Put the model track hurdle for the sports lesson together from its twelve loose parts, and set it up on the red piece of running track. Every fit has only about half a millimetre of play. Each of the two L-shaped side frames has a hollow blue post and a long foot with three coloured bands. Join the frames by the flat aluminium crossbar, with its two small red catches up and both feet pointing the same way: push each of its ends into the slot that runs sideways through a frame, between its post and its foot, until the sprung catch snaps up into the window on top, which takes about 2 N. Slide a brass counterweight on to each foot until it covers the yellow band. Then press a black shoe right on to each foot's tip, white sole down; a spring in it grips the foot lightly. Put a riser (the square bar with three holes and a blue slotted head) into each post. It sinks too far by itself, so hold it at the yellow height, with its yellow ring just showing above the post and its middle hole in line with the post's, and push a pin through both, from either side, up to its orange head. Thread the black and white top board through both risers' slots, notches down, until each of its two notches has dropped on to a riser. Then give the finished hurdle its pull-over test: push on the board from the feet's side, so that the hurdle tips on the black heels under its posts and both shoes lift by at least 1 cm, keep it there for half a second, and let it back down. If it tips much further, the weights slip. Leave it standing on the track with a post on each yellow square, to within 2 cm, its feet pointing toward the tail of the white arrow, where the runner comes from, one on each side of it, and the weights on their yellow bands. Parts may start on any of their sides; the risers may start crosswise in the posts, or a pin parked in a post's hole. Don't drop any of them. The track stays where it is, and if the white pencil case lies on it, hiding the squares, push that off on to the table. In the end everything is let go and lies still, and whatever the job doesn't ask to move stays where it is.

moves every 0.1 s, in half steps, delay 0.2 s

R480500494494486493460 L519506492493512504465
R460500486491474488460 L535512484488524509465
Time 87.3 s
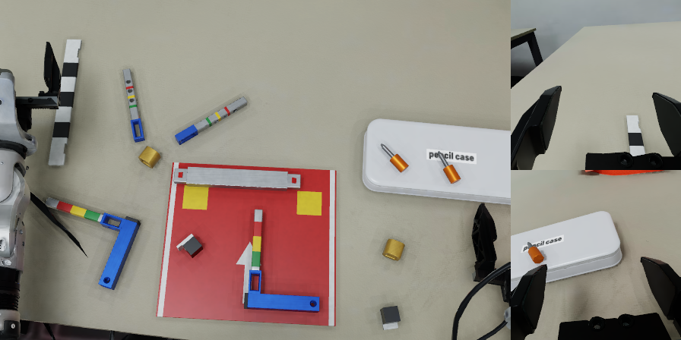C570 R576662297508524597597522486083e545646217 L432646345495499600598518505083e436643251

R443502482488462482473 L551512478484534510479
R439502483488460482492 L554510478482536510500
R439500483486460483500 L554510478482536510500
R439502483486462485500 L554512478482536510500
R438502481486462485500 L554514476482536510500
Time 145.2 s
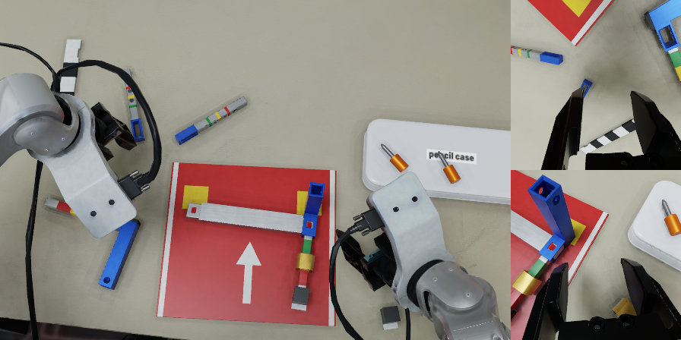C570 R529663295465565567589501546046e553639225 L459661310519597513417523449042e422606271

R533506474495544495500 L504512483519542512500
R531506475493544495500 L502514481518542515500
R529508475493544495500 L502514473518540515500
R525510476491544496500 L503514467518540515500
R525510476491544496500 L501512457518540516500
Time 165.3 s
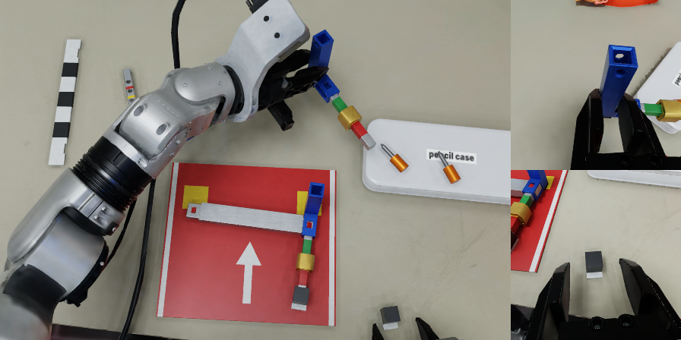C570 R539666268488549586599500513043e542632185 L523646334579541546551497414016e457625278

R500520508
R501518512
R501516512
R501514512
R501512512
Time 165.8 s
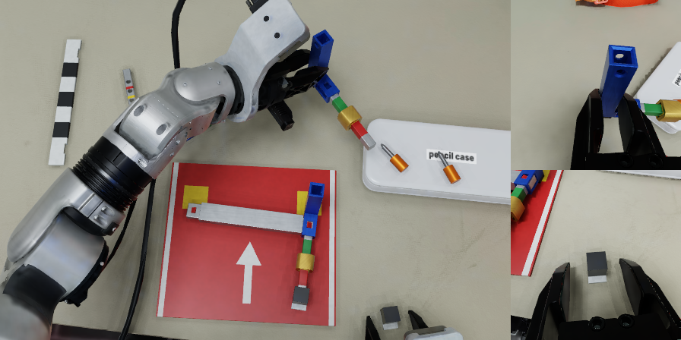C570 R538670270489551586599500513043e541635188 L523646334579541546551497414016e457625278

R500508510
R499506506
R500504502500500500460
R500502502500500500460
R500500502502500500472
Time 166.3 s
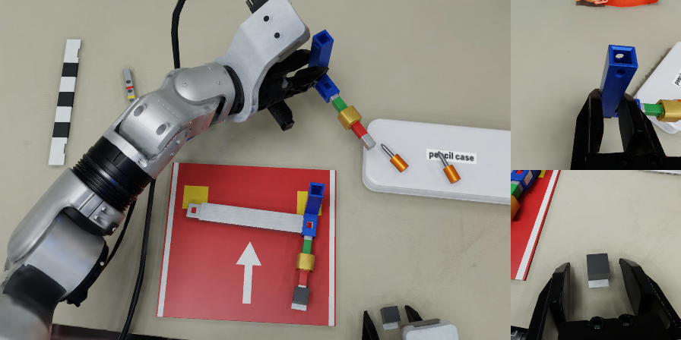C570 R538672271489551585599500513036e541637189 L523646334579541546551497414016e457625278

R500500502502500500485
R500500502500500500485
R500500502500500500485
hold
hold
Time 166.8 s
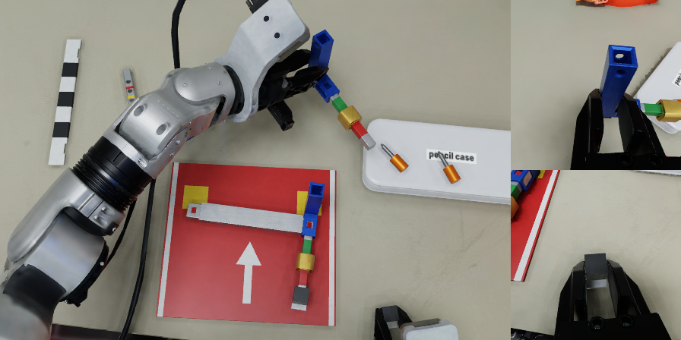C570 R538672272489550586599500512017e541637189 L523646334579541546551497414016e457625278

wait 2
R501480504
R499460506500498500490
R499448533500488500490
R496450556500480500490
R497456568498476502490
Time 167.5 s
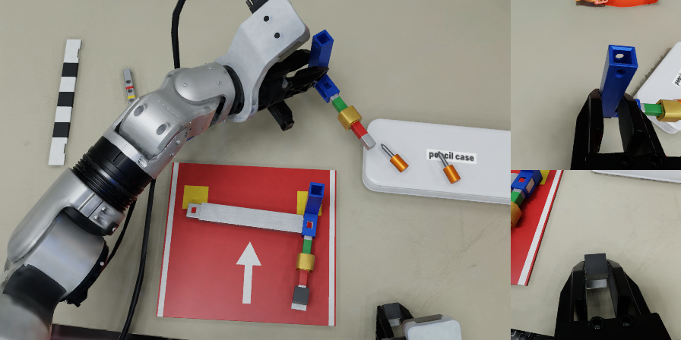C570 R538669273488551585599499514017e543636191 L523646334579541546551497414016e457625278

R494466567495476503490
R499472568495476503490
R499474568494476501490
R501488541494484501490
R500488545494484501490
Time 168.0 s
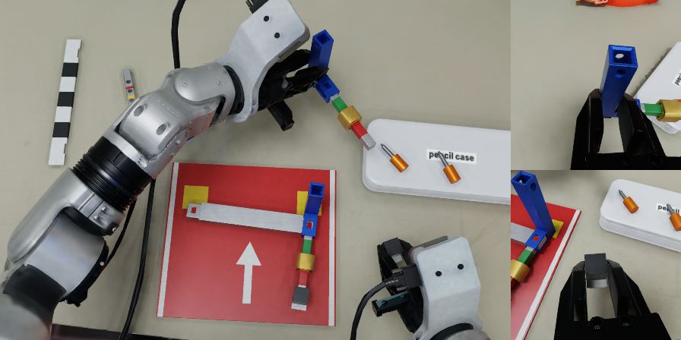C570 R537658289473550582595498533017e553637208 L523646334579541546551497414016e457625278

R499482551497482503490
R501474561498480500490
R504484546496484501490
R507492529498492500490
R504492526500496500490
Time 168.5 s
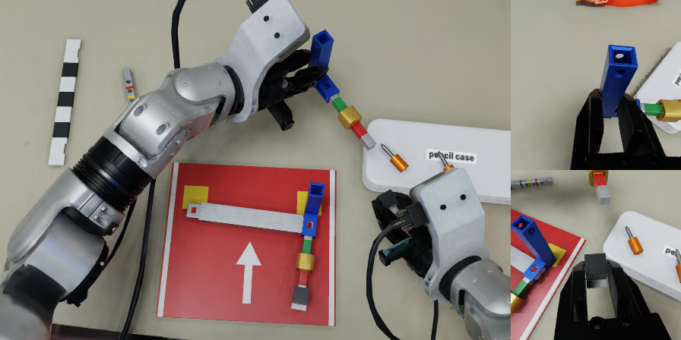C570 R535654300459551575588501547017e557635222 L523646334579541546551497414016e457625278

R502488528502496500490
R499482533
R500486527
R499486525504498499490
R501486522
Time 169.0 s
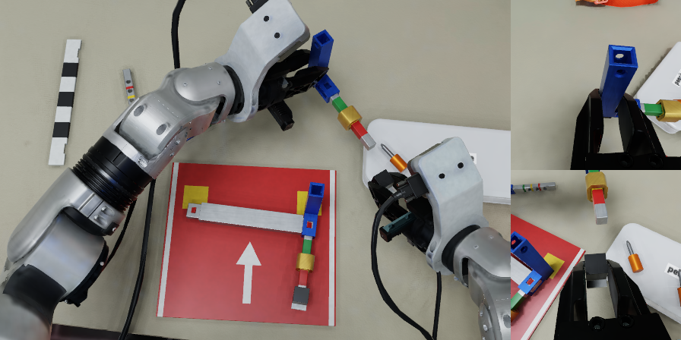C570 R534654306455553572586503551017e557633229 L523646334579541546551497414016e457625278

R501486524503498497490
R501484524
R502484520
R505486513
R504484509
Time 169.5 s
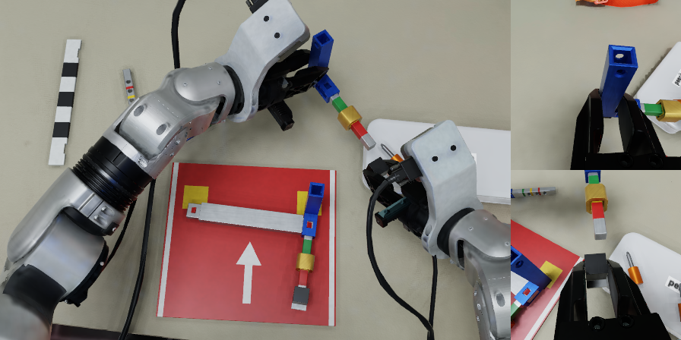C570 R533654309454554571585503553017e557632233 L523646334579541546551497414016e457625278

R504484509
R504484509
R504482509
R504486509
R505490505
R503494503
